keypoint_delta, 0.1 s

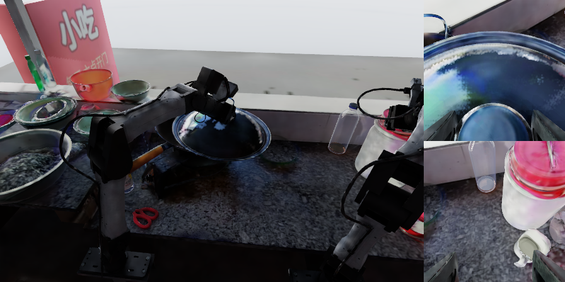R 552 393 602, 20 66 72, 96 1 -28, 59. L 52 443 753, 48 58 66, 78 7 -62, 58. Camera 751, 0 60 80, 100 0 0

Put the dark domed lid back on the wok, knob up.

R500500500496500501504500499 L447460536452464569504467508
